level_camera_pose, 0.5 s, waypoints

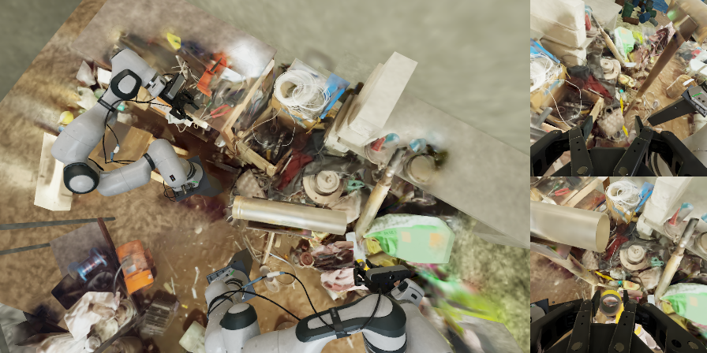R 363 847 -210, -7 92 39, 99 3 12, 41. L -342 978 444, 61 70 -37, -26 -27 -93, 71. Camera 1394, 0 99 14, 100 0 0
R591712198493592539599503512041 L415745361561570463474473407071

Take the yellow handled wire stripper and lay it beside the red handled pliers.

R573697208492579561599500513000 L429734346558561446482444419072
